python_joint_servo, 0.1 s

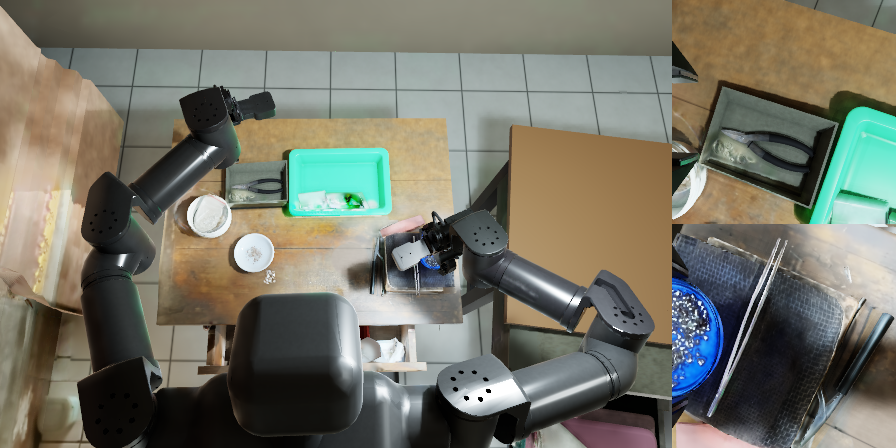R joints -50 -71 84 -119 16 26 66, 351 -298 71, 1 0 -100, 92 40 1, 82. L joints -74 23 -84 -64 -2 61 -77, 581 196 167, 0 0 -100, -94 -34 0, 50. Camera 57 -42 1259, 30 -1 -95, -1 -100 1
right.servo_j([-0.872, -1.232, 1.466, -2.081, 0.281, 0.458, 1.150])
right.gripper.move(0.082)
left.servo_j([-1.296, 0.403, -1.472, -1.120, -0.035, 1.064, -1.351])
left.gripper.move(0.050)

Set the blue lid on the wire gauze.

right.servo_j([-0.850, -1.233, 1.478, -2.032, 0.283, 0.423, 1.111])
right.gripper.move(0.042)
